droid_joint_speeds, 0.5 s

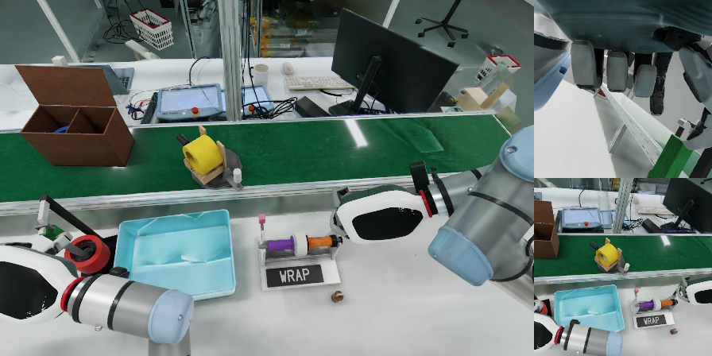R joints 56 -67 127 -227 -140 -186, 452 -206 252, 53 5 -85, -10 99 0, 32, tips 29 88 192, 31 136 194, 32 113 125, 3 132 142, -23 143 118. L joints -3 -118 -109 182 67 -70, 335 467 268, 78 38 -50, -41 91 4, 43, tips -21 88 197, -24 145 202, -19 114 125, -3 124 104, 16 127 84. Camera 154 25 818, 56 -4 -83, 1 -100 6

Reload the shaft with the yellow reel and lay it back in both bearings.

[-0.02, -0.02, 0.00, 0.04, 0.04, 0.02, 0.59, 0.000, 0.000, 0.000, 0.000, 0.000, 0.000, 0.000, 0.000, 0.000, 0.000, 0.000, 0.000, 0.000, 0.000, 0.000, 0.00, 0.00, 0.00, 0.00, 0.00, 0.00, 0.51, -0.001, -0.002, 0.001, 0.000, 0.000, 0.000, 0.000, 0.000, 0.000, 0.000, 0.000, 0.000, 0.000, 0.000, 0.000]
